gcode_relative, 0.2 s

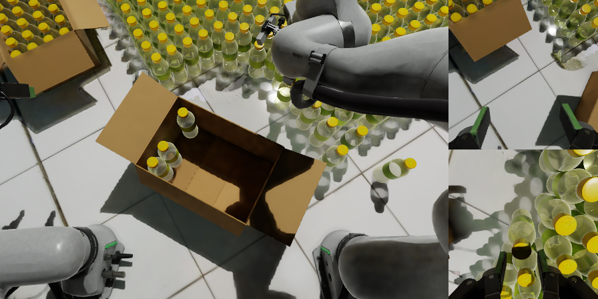R 498 -212 196, 0 0 -100, 90 -45 0, 45. L 343 445 370, 44 -2 -90, 3 -100 4, 90. Camera 57 -47 925, 28 3 -96, 2 -100 -3

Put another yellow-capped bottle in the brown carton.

T1 G91 G1 X-1.2 Y-0.5 Z-13.4 A0.0 B0.0 C0.0 S45.4
